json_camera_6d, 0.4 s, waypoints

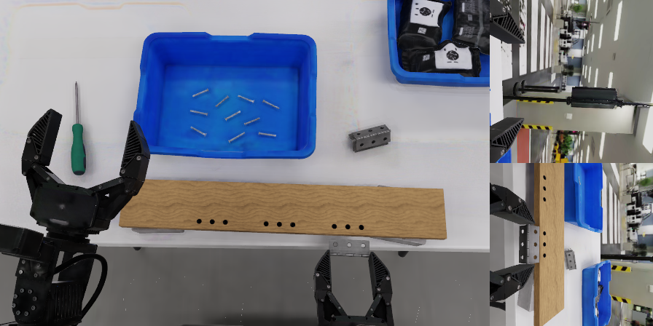R 166 150 767, 7 -75 66, 100 4 -7, 64. L -186 -74 614, 18 -97 18, 98 15 -16, 104. Camera 854, -5 -30 -95
{"right": {"position": [0.166, 0.150, 0.767], "rotation": [-0.025, -0.664, -0.747, 0.997, 0.036, -0.065], "gripper": 0.064}, "left": {"position": [-0.186, -0.074, 0.614], "rotation": [-0.127, -0.205, -0.970, 0.976, 0.150, -0.159], "gripper": 0.104}}

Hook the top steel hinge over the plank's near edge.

{"right": {"position": [0.166, 0.147, 0.767], "rotation": [-0.023, -0.660, -0.751, 0.997, 0.036, -0.063], "gripper": 0.053}, "left": {"position": [-0.186, -0.074, 0.614], "rotation": [-0.127, -0.205, -0.970, 0.976, 0.150, -0.159], "gripper": 0.104}}
